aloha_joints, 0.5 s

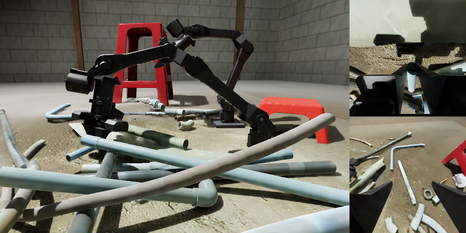R joints -1 70 74 -45 0 0, 352 -199 294, 76 -1 -65, -1 -100 0, 86. L joints 2 142 129 -66 -7 124, 527 234 59, 19 13 -97, -84 53 -9, 17. Camera 310 861 284, -4 -98 -22, -100 4 0
[0.034, 2.482, 2.257, -1.148, -0.123, 2.164, 0.20, -0.010, 1.222, 1.295, -0.783, 0.000, 0.000, 1.00]

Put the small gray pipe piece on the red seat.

[0.035, 2.342, 2.254, -1.148, -0.097, 2.172, 0.00, -0.010, 1.222, 1.295, -0.783, 0.000, 0.000, 1.00]
